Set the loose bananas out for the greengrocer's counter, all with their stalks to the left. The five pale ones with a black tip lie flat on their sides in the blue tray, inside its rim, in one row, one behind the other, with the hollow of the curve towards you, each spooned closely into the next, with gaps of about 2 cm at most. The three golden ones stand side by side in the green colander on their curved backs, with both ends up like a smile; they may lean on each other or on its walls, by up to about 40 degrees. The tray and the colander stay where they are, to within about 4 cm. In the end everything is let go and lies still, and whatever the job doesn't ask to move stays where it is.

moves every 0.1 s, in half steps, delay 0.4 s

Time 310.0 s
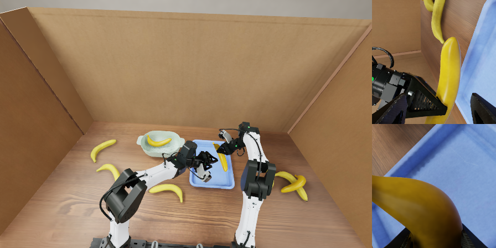C547 R553691377439577516562535570035 L543679351589542518460591488058

R476450498510498503490 L507510491
R476450498510498503490 L503508492
R480456497508498503490 L502506494
R488472499506498502490 L500506498
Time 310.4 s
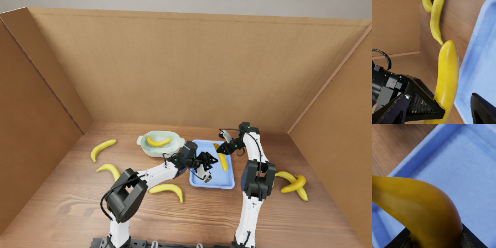C547 R552691377438577516562535570035 L544680350589542517460591489058

R496492500 L498506498
L498506498
R500504500 L498506498
R500504500 L498506498
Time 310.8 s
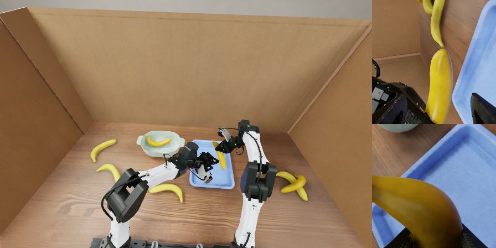C547 R549684377437575519561532572035 L544680350589541517460591488058

R500504500 L498506498
R500504500 L498506498
L498506498
R502504500 L498504498
hold
R502504500
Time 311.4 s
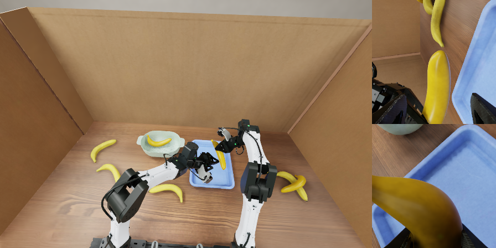C547 R549684377437575519561532572035 L544680350589542517460591488058

hold
hold
hold
hold
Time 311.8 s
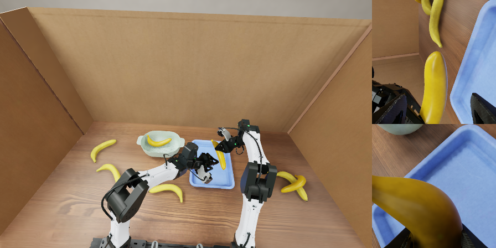C547 R549684377437575519561532572035 L544681349589542516460591487058

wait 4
R500502500 L520506505
R498500498498502502490 L539512507
L555518512498500502500
L562506521
L554490528504496500500
L546488527504494500500
L536490523504494500500
L530492522504494498500
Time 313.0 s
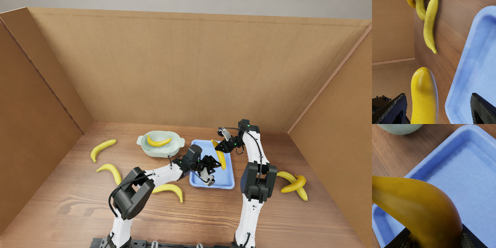C547 R549684377437575519561532572035 L551687348589544513458590486058

R498496500 L519488519502494498500
R498496500 L513484519502494498500
R498496502 L511478517504496498460
R500494500 L509476517506496498460
